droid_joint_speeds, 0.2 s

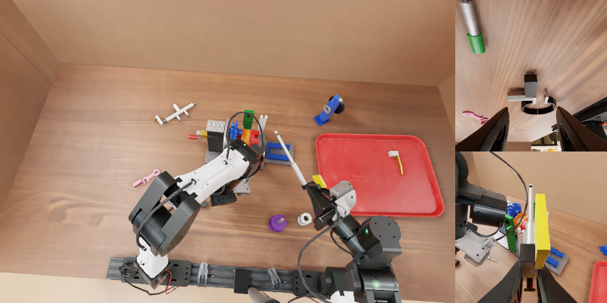R joints 2 22 21 -14 -31 -9, 229 -155 231, 81 54 -23, 56 -83 1, 14. L joints -40 112 79 -80 -11 28, 222 108 74, -18 38 -91, -93 -36 4, 47. Camera 36 57 868, 40 1 -92, 7 -100 2

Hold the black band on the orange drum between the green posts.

[0.00, 0.00, 0.00, 0.00, 0.00, 0.00, 1.00, -0.01, -0.01, -0.01, -0.01, -0.01, 0.00, 0.51]
